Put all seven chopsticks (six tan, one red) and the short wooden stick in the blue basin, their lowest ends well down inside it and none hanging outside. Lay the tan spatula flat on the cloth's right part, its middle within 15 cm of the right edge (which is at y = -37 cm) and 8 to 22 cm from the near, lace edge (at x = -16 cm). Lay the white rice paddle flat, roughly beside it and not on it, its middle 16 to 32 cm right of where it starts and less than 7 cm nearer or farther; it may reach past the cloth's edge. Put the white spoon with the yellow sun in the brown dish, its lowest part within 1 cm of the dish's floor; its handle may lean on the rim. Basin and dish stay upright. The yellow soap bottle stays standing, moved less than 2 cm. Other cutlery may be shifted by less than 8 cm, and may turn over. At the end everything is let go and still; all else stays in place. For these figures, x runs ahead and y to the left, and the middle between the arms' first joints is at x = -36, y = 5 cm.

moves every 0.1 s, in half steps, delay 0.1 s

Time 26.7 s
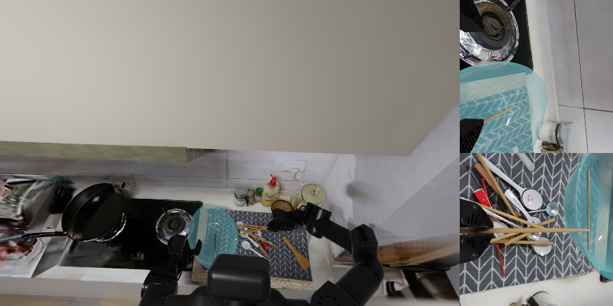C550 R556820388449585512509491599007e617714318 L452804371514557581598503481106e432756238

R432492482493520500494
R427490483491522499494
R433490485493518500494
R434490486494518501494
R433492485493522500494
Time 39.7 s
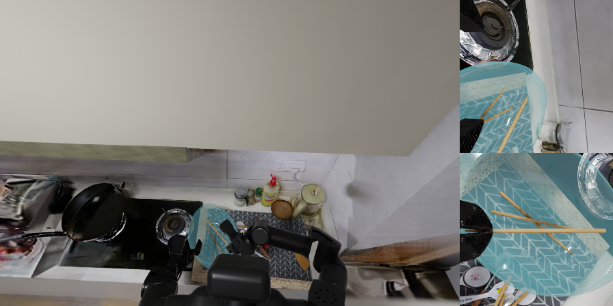C550 R499817361478594528576499565004e590737324 L452804371514557581598503481106e432756238

R454538492497508500497
R481558496
R494560491
R493544493497502500497
R496534495
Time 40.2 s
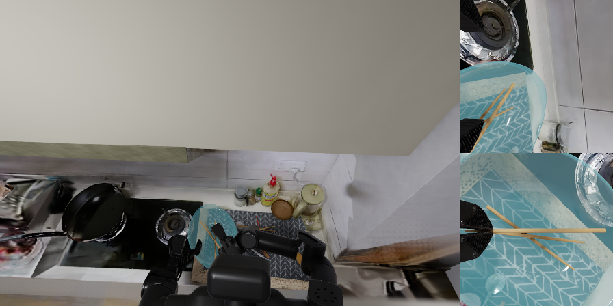C550 R492826360479594528578500562004e581742324 L452804371514557581598503481106e432756238

R500530497
R501526496
R498520496
R498518496
R498516496
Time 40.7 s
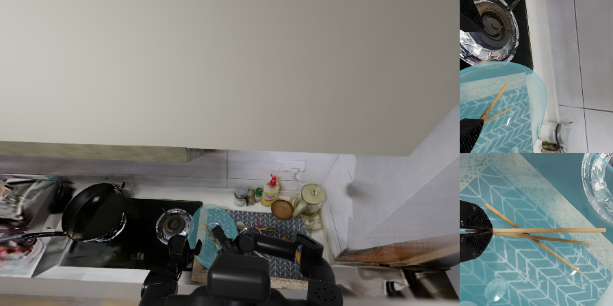C550 R492832360479594527579500562004e580743323 L452804371514557581598503481106e432756238

R500518497
R498516496
R500510497498500499514
R498506496498500499513
R498504499500500500510
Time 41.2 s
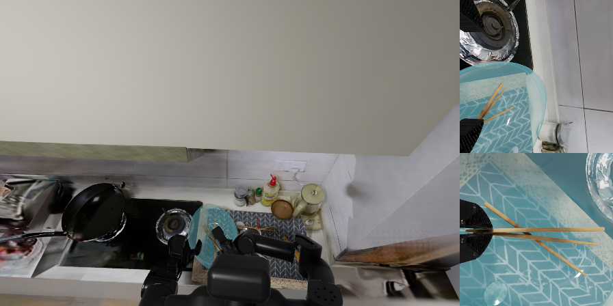C550 R492836360479594527579500562012e579744323 L452804371514557581598503481106e432756238

hold
hold
hold
hold
hold
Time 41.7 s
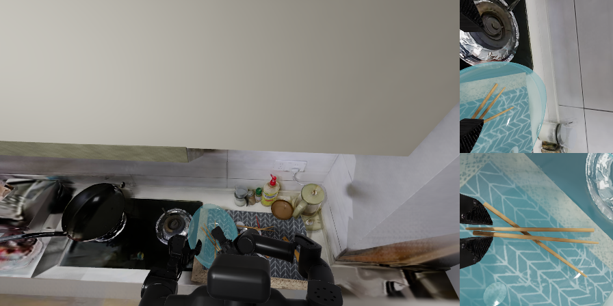C550 R492836360479594527579500562015e579744323 L452804371514557581598503481106e432756238

R506470499
R510438502
R525412520501492498500
R537402531502484497500
R550430547505474493500
R552464551506466492500
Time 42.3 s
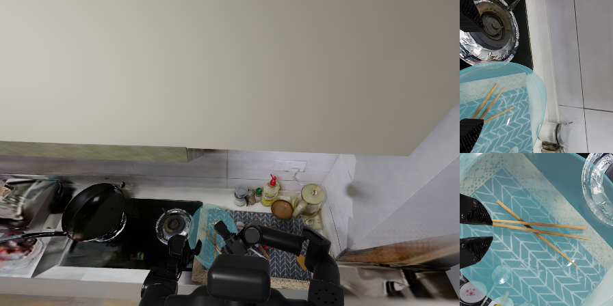C550 R499819362478595523571499571015e585735328 L452804371514557581598503481106e432756238

R559488549504464488500
R558498546502464487500
R558500546502464490500
R559500544502464490500
R561500543502464487500
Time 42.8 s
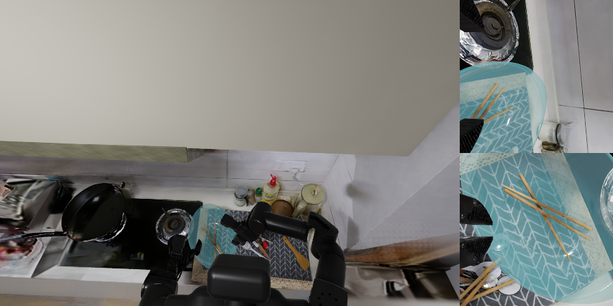C550 R513819373480596517543493590015e589722334 L452804371514557581598503481106e432756238

R556500542502464487500
R556502542504464488500
R561506543504462488500
R562508541501462488505
R562508541501466488505
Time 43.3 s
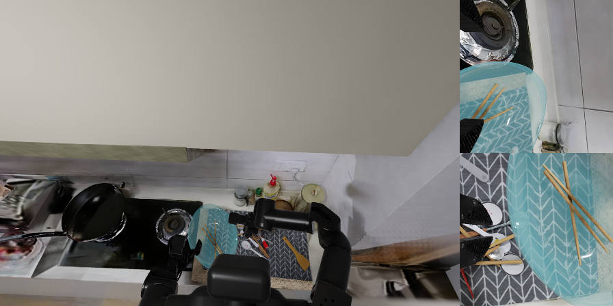C550 R526820382483598511507490599016e591710338 L452804371514557581598503481106e432756238

R541506529501482491500
R533506523503484492505
R528506522502478494500
R534506524500480493500
R525504520501486496500
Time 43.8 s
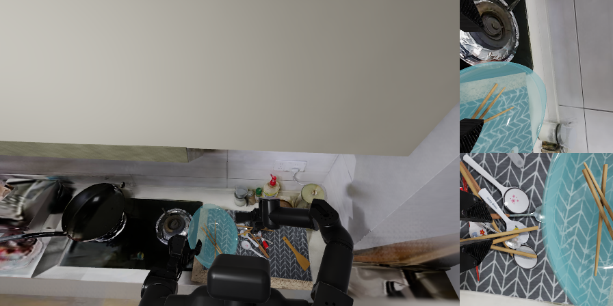C550 R536822389488599509487490599023e591706339 L452804371514557581598503481106e432756238

R517502517502488497500
R515502513501490496500
R514502512500492497500
R511502512501492498500
R514502512502492497500
